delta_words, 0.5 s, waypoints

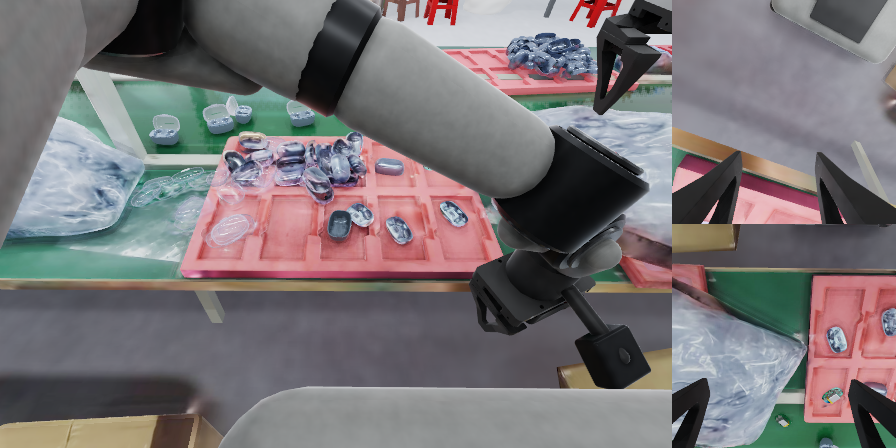R 335 165 342, 1 100 0, -100 1 1, 89. L 204 368 202, 0 100 6, -92 3 -40, 46. Base. Camera 455, 0 72 70, 100 0 0

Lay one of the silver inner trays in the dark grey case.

R right 0 close 1 L tipaway 0 open 1 B524497500
